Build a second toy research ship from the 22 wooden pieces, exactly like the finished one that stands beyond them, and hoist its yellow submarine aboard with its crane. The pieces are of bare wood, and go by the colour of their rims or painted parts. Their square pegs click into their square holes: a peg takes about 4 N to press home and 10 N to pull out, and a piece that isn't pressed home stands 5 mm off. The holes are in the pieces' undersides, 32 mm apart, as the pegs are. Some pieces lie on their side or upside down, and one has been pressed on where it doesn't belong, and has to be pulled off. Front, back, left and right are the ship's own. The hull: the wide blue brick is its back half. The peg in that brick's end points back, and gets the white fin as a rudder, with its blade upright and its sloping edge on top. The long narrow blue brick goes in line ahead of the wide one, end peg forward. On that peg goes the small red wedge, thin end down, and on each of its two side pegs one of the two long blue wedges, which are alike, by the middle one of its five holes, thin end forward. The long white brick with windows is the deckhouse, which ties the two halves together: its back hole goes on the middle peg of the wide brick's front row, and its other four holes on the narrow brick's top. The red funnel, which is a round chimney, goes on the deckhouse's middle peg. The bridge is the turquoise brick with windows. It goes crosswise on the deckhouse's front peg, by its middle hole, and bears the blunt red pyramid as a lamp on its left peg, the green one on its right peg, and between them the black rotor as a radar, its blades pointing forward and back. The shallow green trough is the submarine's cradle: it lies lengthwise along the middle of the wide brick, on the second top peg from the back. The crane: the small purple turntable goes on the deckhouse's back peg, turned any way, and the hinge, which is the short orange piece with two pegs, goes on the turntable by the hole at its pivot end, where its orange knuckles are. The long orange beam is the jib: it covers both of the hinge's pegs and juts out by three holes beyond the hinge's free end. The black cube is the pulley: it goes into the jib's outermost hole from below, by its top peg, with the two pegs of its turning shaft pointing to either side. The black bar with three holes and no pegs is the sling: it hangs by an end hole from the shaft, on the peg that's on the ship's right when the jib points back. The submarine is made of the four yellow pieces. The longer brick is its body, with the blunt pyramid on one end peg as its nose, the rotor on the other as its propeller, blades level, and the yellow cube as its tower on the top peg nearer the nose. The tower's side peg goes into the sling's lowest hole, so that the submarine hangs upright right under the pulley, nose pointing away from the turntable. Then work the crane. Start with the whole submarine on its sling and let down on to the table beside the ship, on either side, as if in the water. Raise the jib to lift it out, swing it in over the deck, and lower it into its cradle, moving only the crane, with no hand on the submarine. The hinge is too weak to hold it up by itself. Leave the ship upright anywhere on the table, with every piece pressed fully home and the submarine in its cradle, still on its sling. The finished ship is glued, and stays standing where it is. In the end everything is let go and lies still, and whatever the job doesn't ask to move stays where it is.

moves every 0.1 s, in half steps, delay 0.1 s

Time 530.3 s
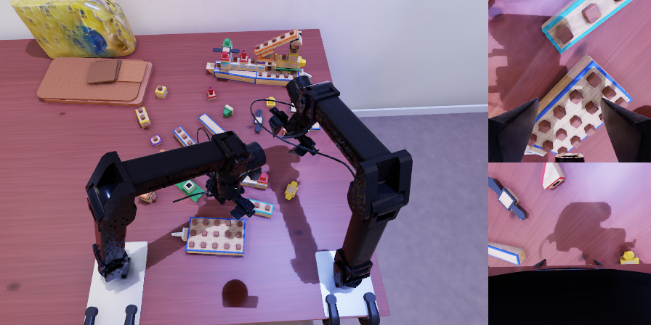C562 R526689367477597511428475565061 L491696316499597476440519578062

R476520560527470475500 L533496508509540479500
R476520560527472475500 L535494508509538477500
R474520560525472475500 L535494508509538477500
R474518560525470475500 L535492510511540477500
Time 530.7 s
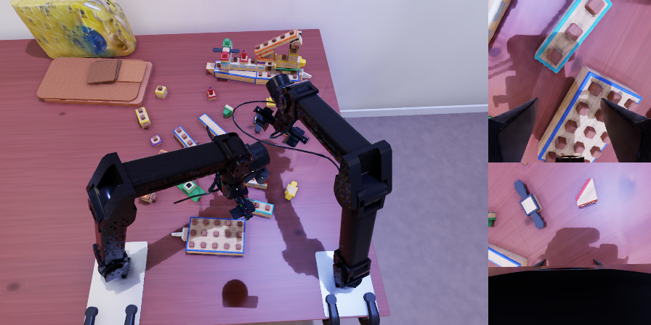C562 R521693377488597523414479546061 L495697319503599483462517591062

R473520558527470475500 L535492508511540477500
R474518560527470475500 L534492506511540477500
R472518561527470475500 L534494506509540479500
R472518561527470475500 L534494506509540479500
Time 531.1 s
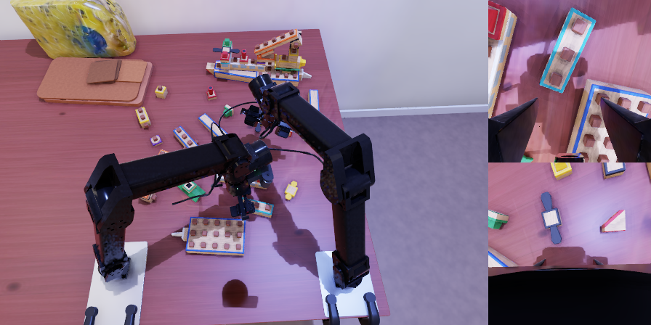C562 R516696386498594535404488525061 L499697322510599490487511599062

R473518558525472477500 L532494504507538478500
R482512542519482485500 L527494499504526483500
R490516534514488490500 L524494498502524483500
R495520530511492493500 L524494496502522483500
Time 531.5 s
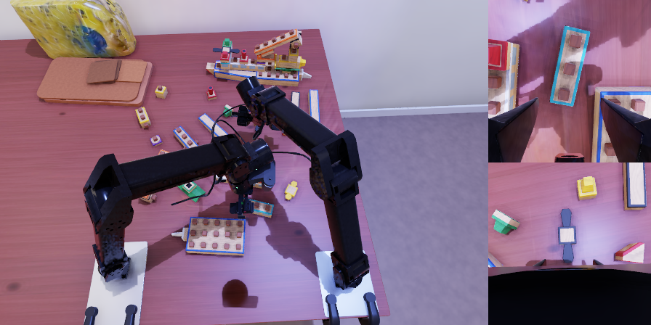C562 R512698393502589545401497511061 L502697324516598494506506600062

R497526528509492494500 L523494494500522484500
R498524523507494494500 L523494494500518485500
R499514519505496497500 L520500491499514488500
R499508513 L518504489497512488500
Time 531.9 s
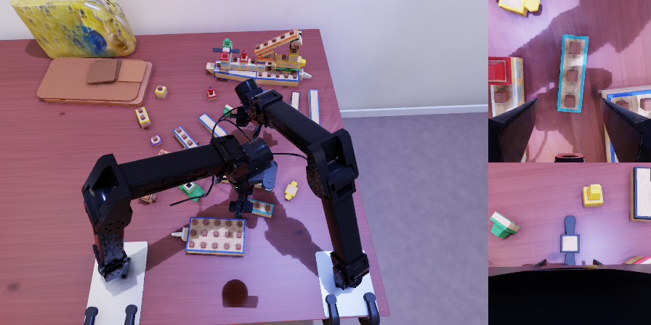C562 R512702396503588548400500506061 L504697325520598495517501599062

R501504510 L520506489497512488500
R501504510 L522508488497512488500
R500504508 L521508486495510489500
R500504508 L517504485494506491500
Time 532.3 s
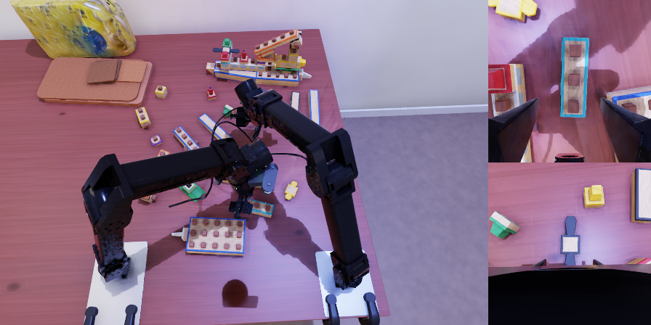C562 R511702396503587548400500506061 L505699325522597496522499598062

R500504506 L515500486494504491500
R501504504 L515498486492504494500
L515496486492504494500
L513496486492504494500
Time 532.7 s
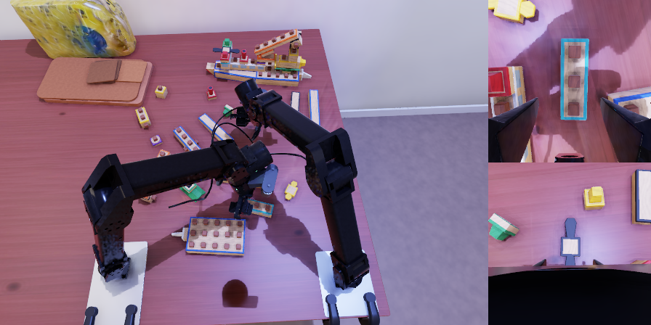C562 R512702397503587549400500506061 L505700326522597496523499597062

L513496486492502494500
L512496491495502495500
L509498494
L503498497
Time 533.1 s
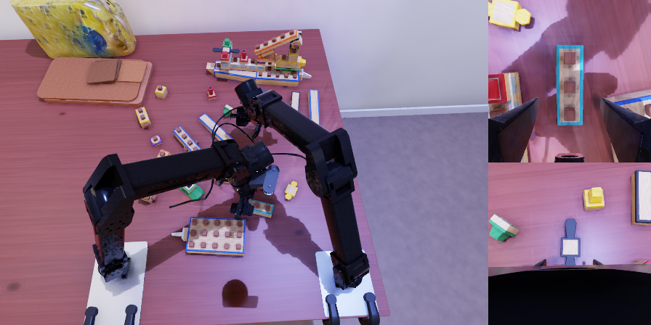C562 R512702397503587549400500506061 L506700324524597493524501597062

hold
hold
hold
R501514510 L504518499
R502526518 L508530498501498498500
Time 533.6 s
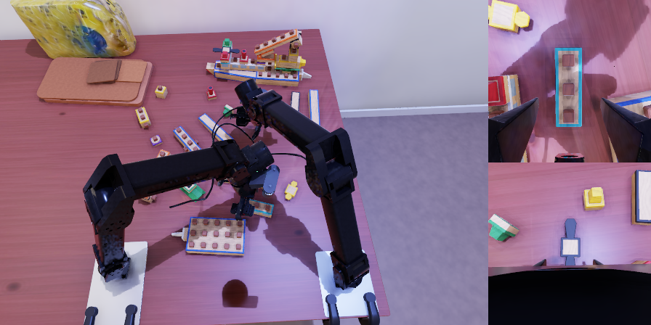C562 R511703398503587549400500506061 L507700324525597493524501597062

R504528516 L508532498
R501522514 L508528498
R497516513 L506524500
R499516511 L504524499
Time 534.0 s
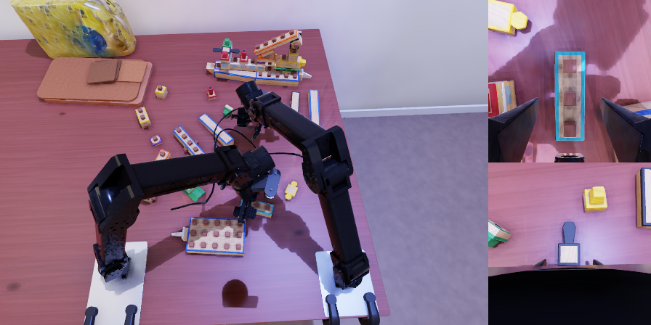C562 R512708401504587549400501506061 L508705323526596493524501597062

R500514506 L502520500
R498510507 L500516498
R498510507 L500516498
R498512507 L502518500
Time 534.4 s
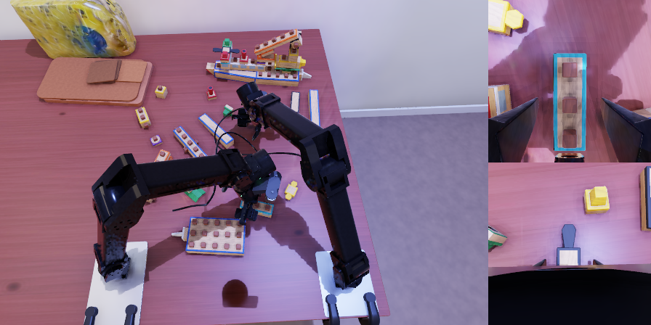C562 R512710402504587549400501507061 L509708323527596493524500597062

R497512505 L502518500
R497508503 L498512499
R496502501 L496508499
L496506501500500502460
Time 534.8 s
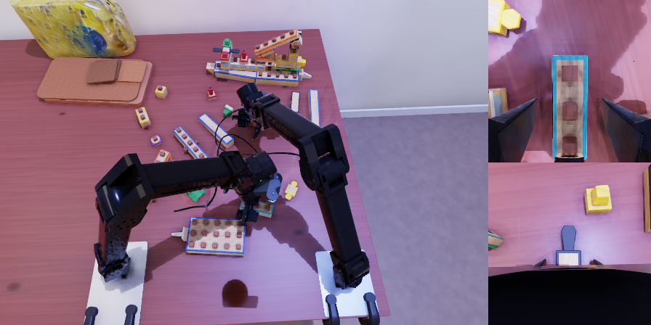C562 R513712403504587549400501507061 L510710323526596493524501597062

R496500499 L498504500500500502460
R498502499 L498504500500500502460
R497502497 L498502500500500502470
L498502500500500502470
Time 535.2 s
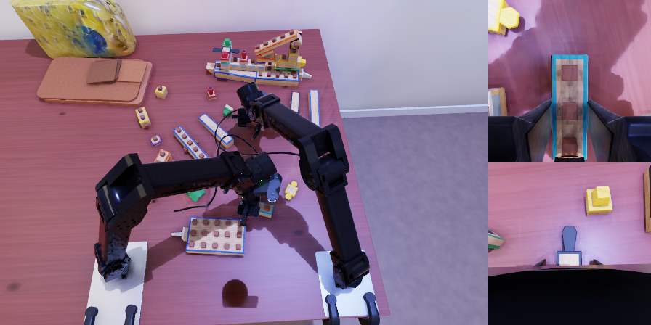C562 R512712403503587549400500506061 L510710323526596493524501597031

L498502500500500502470
R500500500500500500460
R500500500500500500460
R500500500500500500460
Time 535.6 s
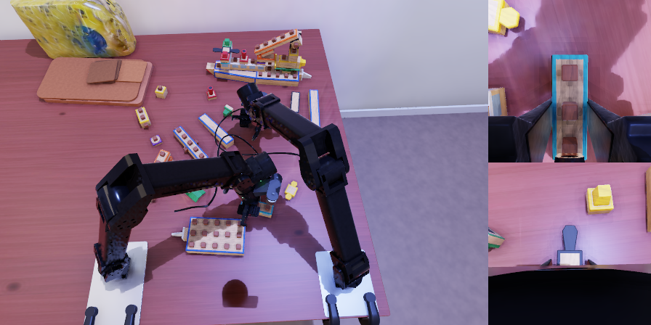C562 R512712403503587549400500506031 L510710323526596493524501597031

R500500500500500500470
R500500500500500500470
R500500500500500500470
hold
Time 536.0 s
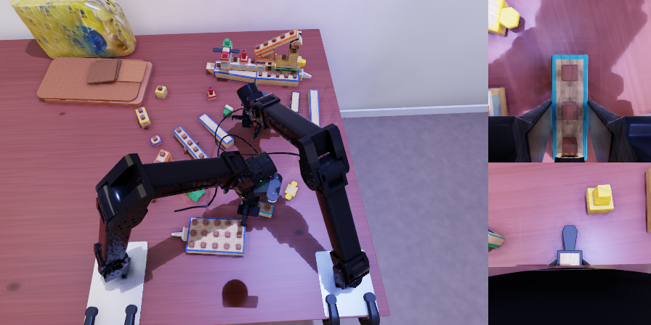C562 R512712403503587549400500506031 L510710323526596493524501597031

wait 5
L498470500
L496438501
L473442507499498496490
L448458515500498492490
L431480520499496494490
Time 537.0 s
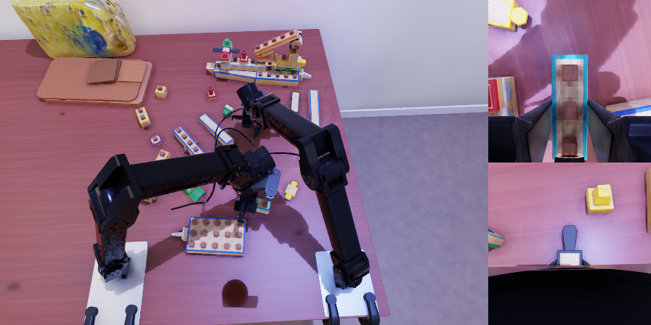C562 R512712403503587549400500506031 L503703325524597494522500598031

L461484510
L473494507498500492490
L470502505498502492490
L468504510499500494490
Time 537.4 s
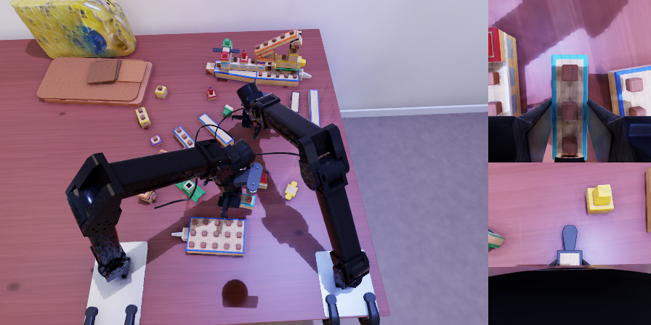C562 R512712403503587549400500506031 L493704327523597494519502598031

L480500509500500492490
L495504503500500492490
L504508501500502492490
L510506499500502492490
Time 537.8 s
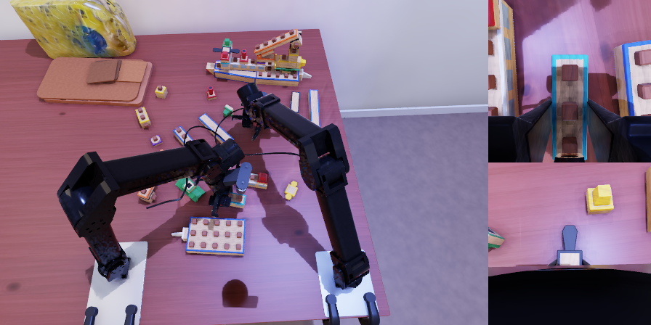C562 R512712403503587549400500506031 L489707328523597494519501598031

L510502499500502492490
L510504498498502492490
L510506498498502492490
L510508498499500494490
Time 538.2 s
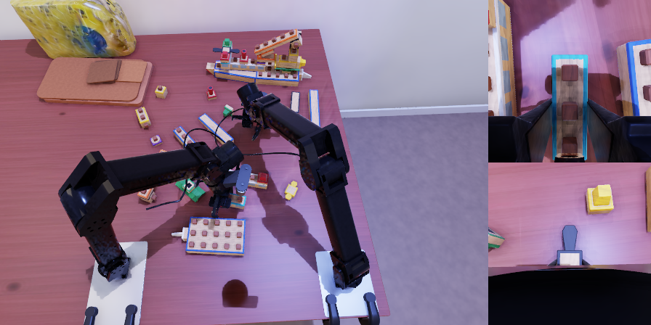C562 R512712403503587549400500506031 L489709328524597494519501598031

L510506499499500494490
L510502499499500494490
L508500498499500494490
L508500498
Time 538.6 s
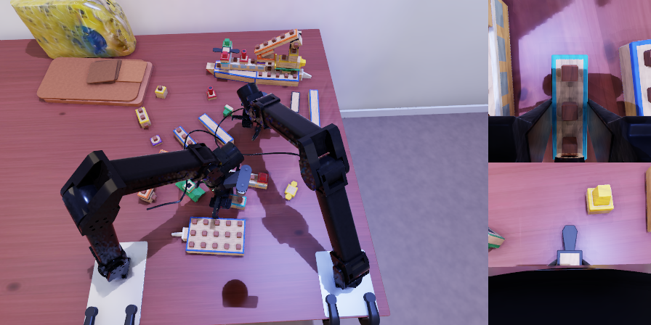C562 R512712403503587549400500506031 L490710329524597494519501598031

L508500498
L508500498
L508500498
L506498499
L506500499
L508500498
L508498498
L506498499
L506500499
L508498498
L506498499499500496519
L506500499499500496519
L506498499499500496516
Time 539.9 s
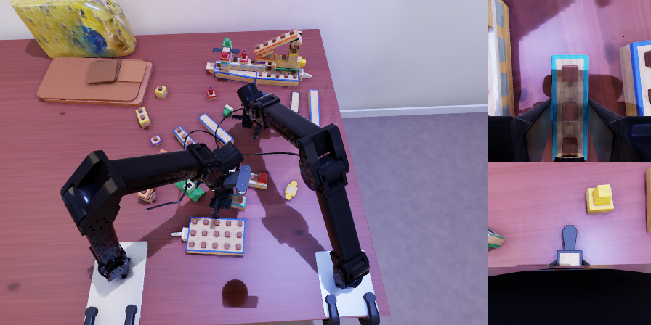C562 R512712403503587549400500506031 L490711329526597494519501598047

L503494497
L501496498
L500496500
L500496500
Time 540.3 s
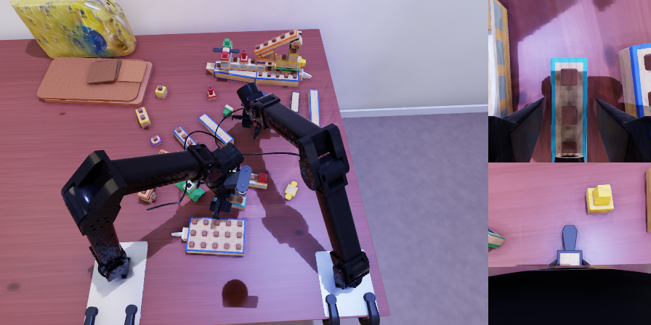C562 R512712403503587549400500506031 L491710328526596494519501598049

R500472498 L488470503500500502500
R500444498 L474442504501498504500
R492442475 L455438511501488504500
R483456449500504500490 L439452511501482504500
R479474433 L431462511499476504500
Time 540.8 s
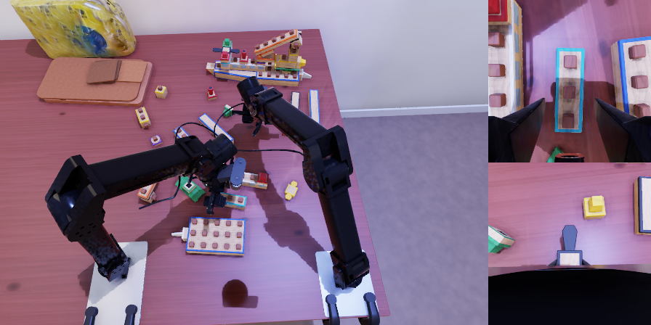C562 R511703399503587549400500507031 L484700330527596496513501599049

R487486456 L454478507499484504500
R489488457502506500490 L454480507501484504500
R491490447502508500490 L440474509500482502500
R478486431502506500490 L427466512500478502500
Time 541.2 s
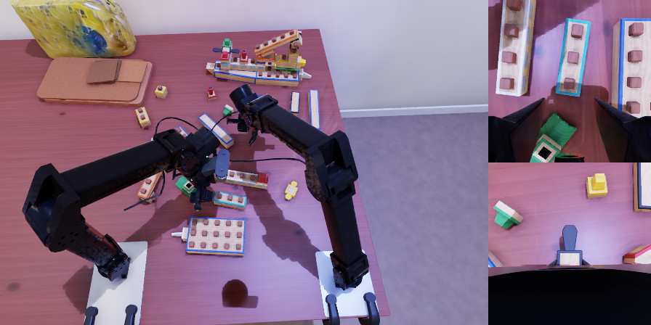C562 R509702388505588547400501508031 L474694331527596499500501600049

R482486455 L452480506500486502500
R489488457504506501490 L453480504499488502500
R491488447504508499490 L442474506500484502500
R479484433502506500490 L428466510500480502500
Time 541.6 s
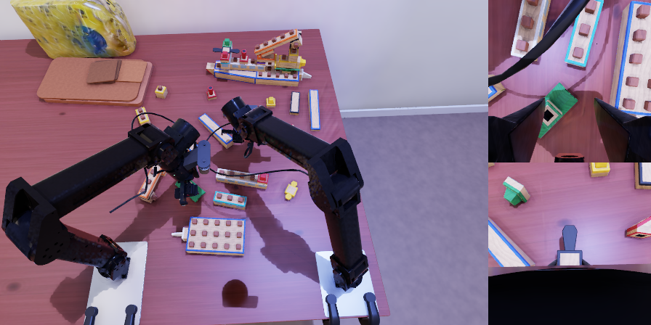C562 R505701378505588548400501510031 L464689333526596502489501599049

R484488454 L453480504499488502500
R490490453502506500490 L453480504499488502500
R492490444504508499490 L444470508500484502500
R482486428502506500490 L433462511502480501500
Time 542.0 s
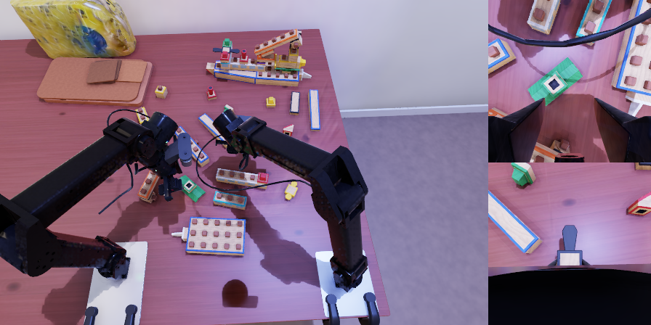C562 R501699367506588548401500511031 L453684334525597504477502597049

R488488453502506500490 L456476507500488502500
R493488454502508500490 L466482504500492502500
R492488444502508500490 L464480505500492502500
R484486428502506500490 L458476506502488501500
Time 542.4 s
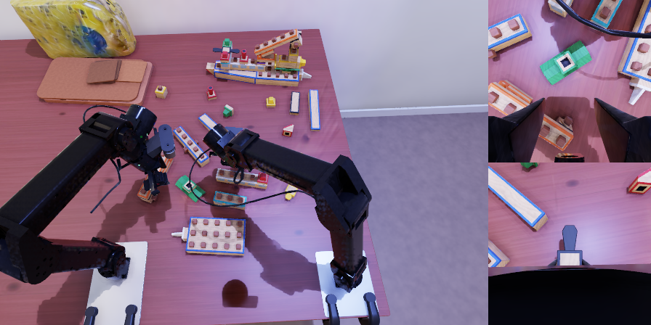C562 R498698356506588548401500513031 L445680335525597506468502595049

R493490454502506500490 L474484503500494500500
R495490456503506497490 L490492501
R492488444503508497490
R483486426501506498490
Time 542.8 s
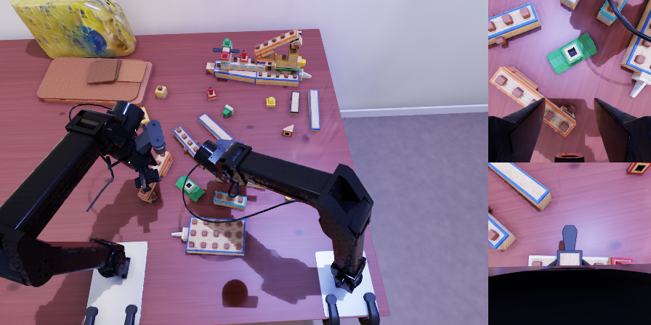C562 R494697345507588548401500514031 L442678336524597507465502594049

R495490454502506500490
R499490463504508499490
R496490462504508499490
R493490454
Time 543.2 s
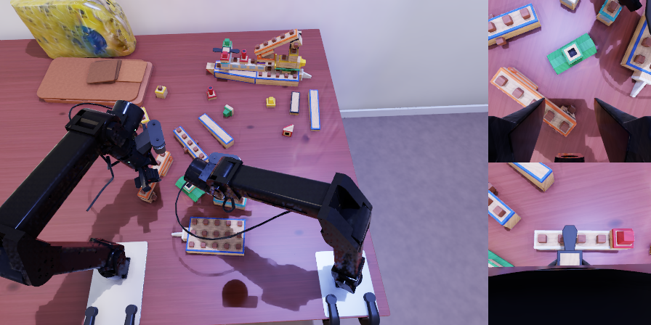C562 R491696335508588547401500516031 L442678336524597507466502594049

R495490464
R499490473504506499490
R501490487
R503500497
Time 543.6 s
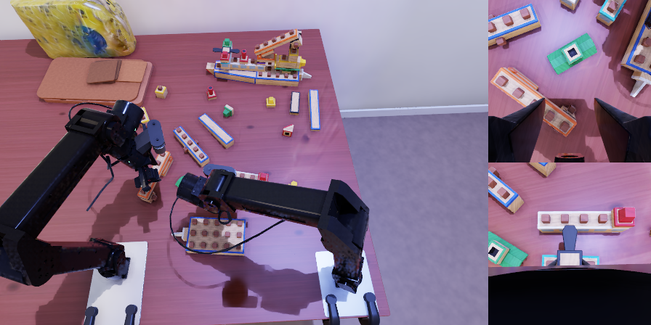C562 R489695329508588547402500517031 L442678336524597507466502594049

R506506500
R506512500
R504512501
R502512501
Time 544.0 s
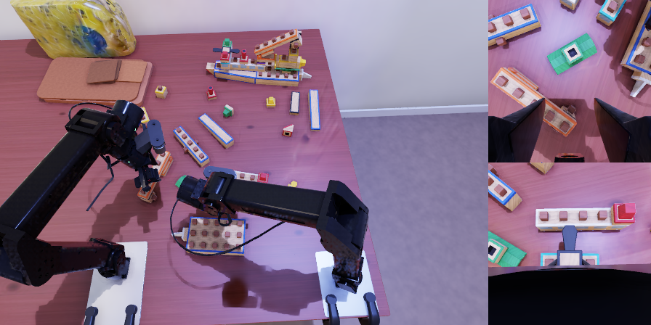C562 R490698329508588547402500518031 L442678336524597507466502594049

R502512501
R504508501
R504502501
R504498501
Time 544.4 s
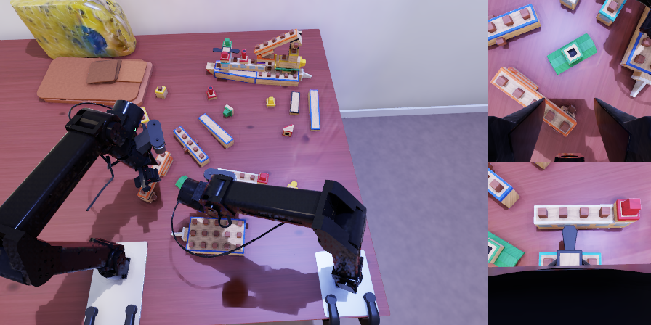C562 R490700329508588547402500518031 L442678336524597507466502594049

R505498503
R505498503
R505498503
R504498501
hold
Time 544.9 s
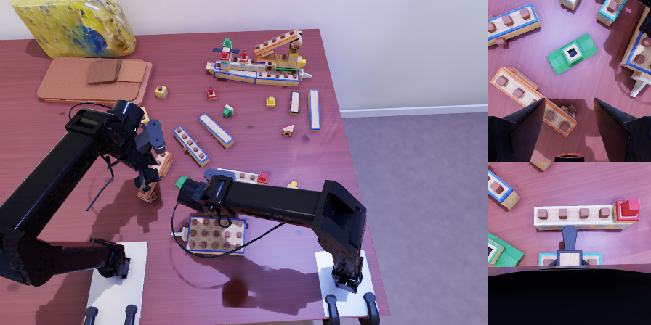C562 R490699329509587548402499519031 L442678336524597507466502594049

hold
hold
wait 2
R500502500 L513510526506494492500
R498506499 L527520551511488485500
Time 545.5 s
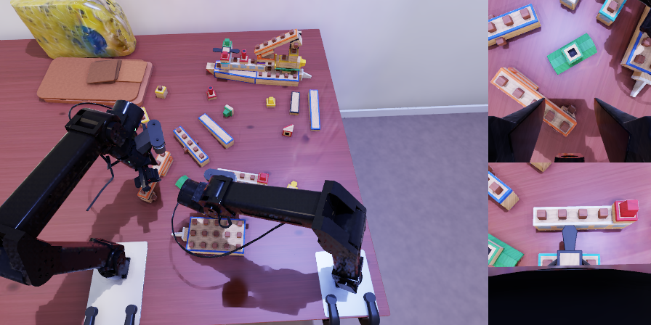C562 R490699329509587548402500519031 L443678337526596508465501594049

R498506499 L523516542507490488500
R498504499 L526516545509488487500
R496504501 L530520554511486485500
R496506501 L538526569514484482500
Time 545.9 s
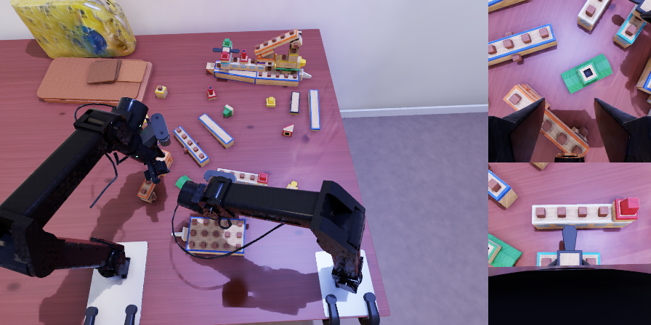C562 R490700329510587548402501519031 L448682346533593516458499591049

R498504500 L526516545509490487500
R498504500 L526514545511488487500
R498504500 L532518554513486484500
R498504500 L538524569514484482500
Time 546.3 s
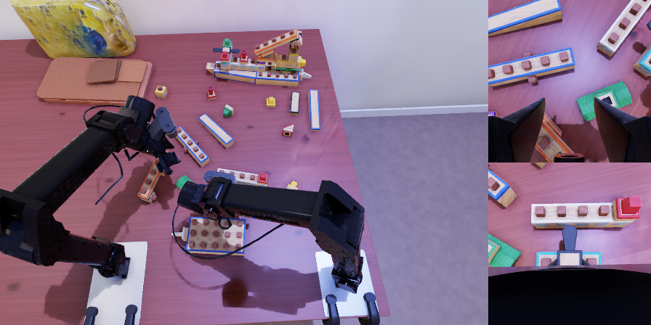C562 R490701329510587548402501519031 L453686356539589525451497587049

R498504500 L524514547509490487500
R499504502 L524514546511488485500
R498506500 L530518554512486483500
R499508502 L538524569514484482500
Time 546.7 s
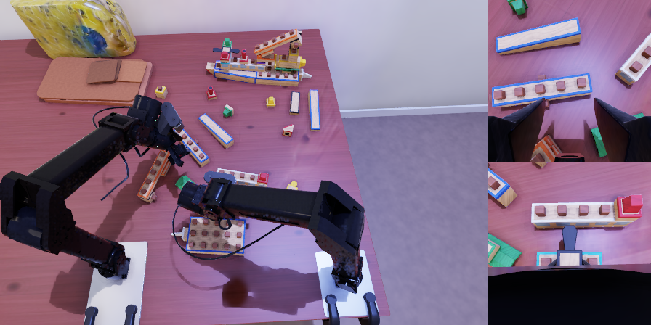C562 R490702329510587549402500519031 L458690365545583534444496583049

R499506502 L526512547511490487500
R498506500 L524512546511488487500
R500508500498500499490 L531518556513486484500
R500512500 L536524569514482482500
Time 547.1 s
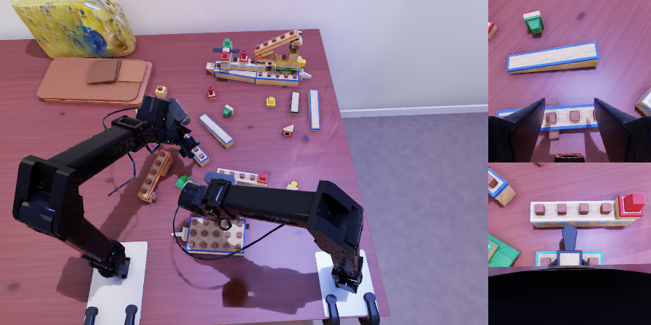C562 R490703329510587548402501519031 L464693375549576542438496579049

R500510498 L522512546511488487500
R501514498 L521510548511486487500
R503520495496500499490 L527516559513484484500
R504526493493500498490 L534522570516482482500
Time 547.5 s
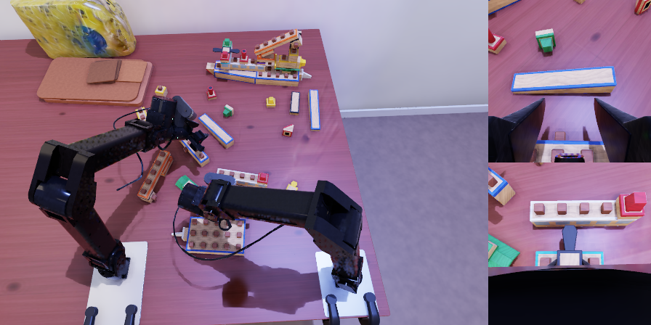C562 R490704329510587549402501519031 L469697384552569550432498573049

R504522493491500498490 L521506550514488488500
R504522491491500498490 L523502552514486488500
R505526488491500496490 L528508563515484484500
R507530488489500497490 L531518566516482482500
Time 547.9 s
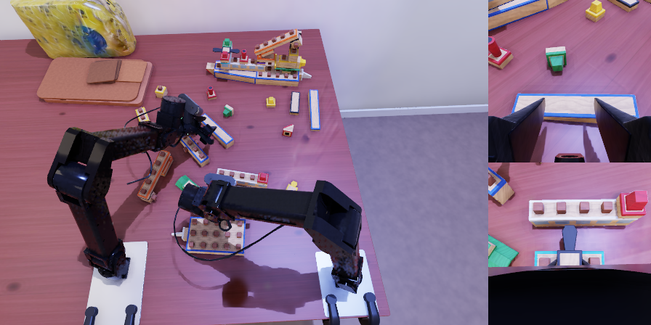C562 R490704329510587549402501519031 L474700394554560559427499568049

R507530488489500497490 L518510547511486487500
R507528488489500497490 L519504541510490491500
R507528488489500497490 L518506539508490492500
R507528488489500497490 L517514535507492494500
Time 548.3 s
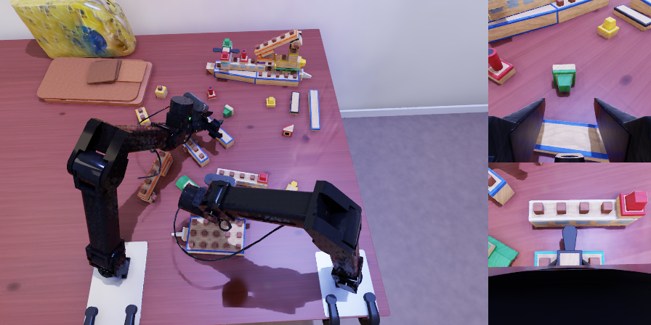C562 R490704329510586549402501519031 L478703401554554564423501564049

R507528488489498497490 L514512530507492494500
R507528488489498497490 L509504520505494497500
R504522491491500496490 L503502512504494499500
R502516493491500498490 L500500508
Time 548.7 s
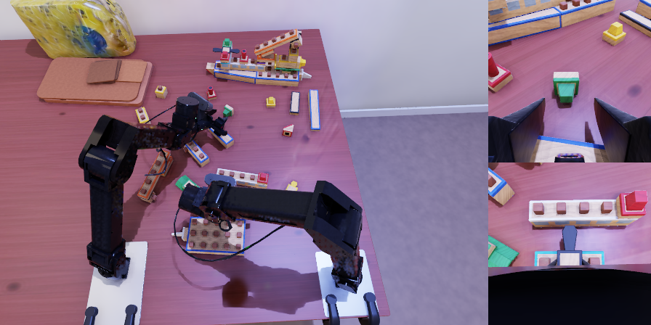C562 R490704329510586550402501519031 L481705405554551567422501563049

R503512495494500500490 L498502507
R501510496494500500490 L499502504
R500506498494500501490 L499502504
R498500499496500501490 L497502505
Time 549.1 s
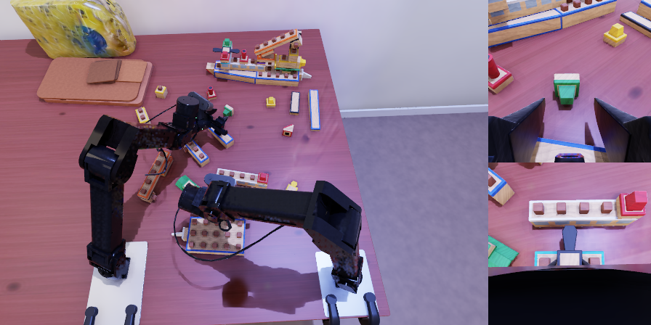C562 R490704329510586549402501519031 L481705405554551567421501562049

hold
hold
hold
hold
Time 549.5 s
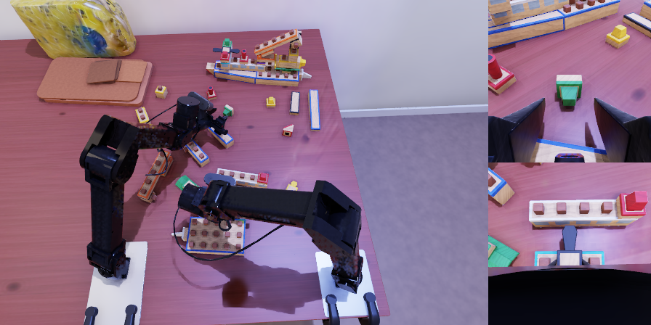C562 R490704329510587549402501519031 L480705406553550568421501561049

hold
hold
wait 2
R500502500498498500514
R500502500499498502509
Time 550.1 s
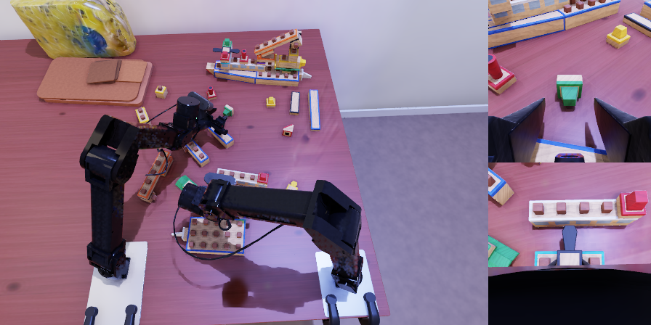C562 R490704329510587548402501519032 L480705406553550568421500561049

R500500500500500502507
R499496502
R499494502
R501494504
R501480496
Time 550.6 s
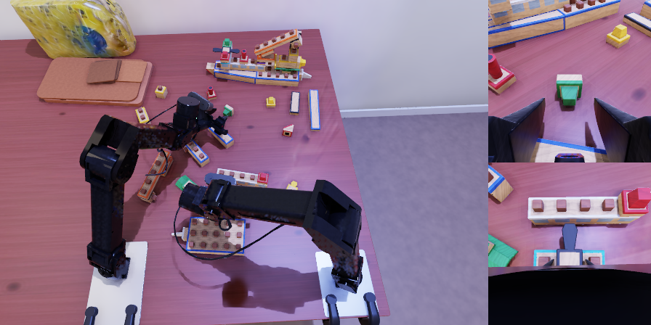C562 R490705329510587548402501519040 L480705406553550568421501561049

R499466486503502497500
R498458478
R500460475
R504476484
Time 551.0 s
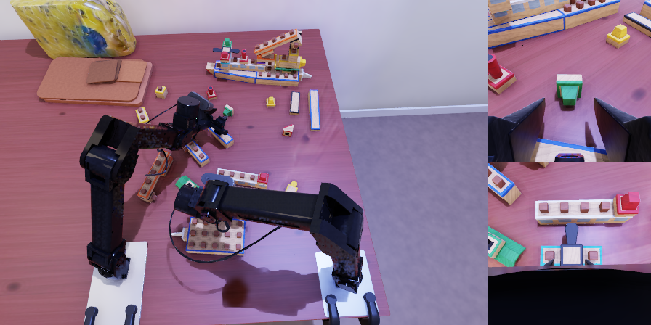C562 R489698325510587549402501519040 L480705406553550568421501561049

R505492495
R504500501
hold
hold
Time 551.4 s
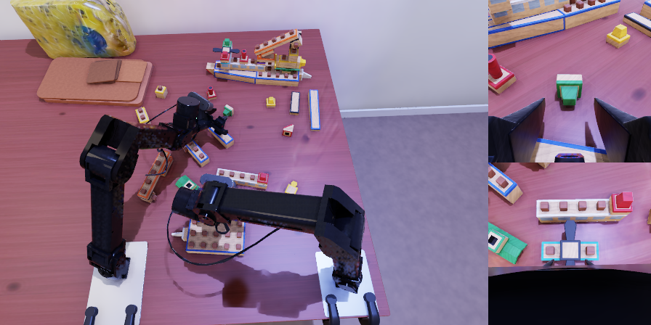C562 R489696324510587549402501519040 L480705406553550568421501561049

L511508512
L518516522
L518514520
L513508519
L513506517
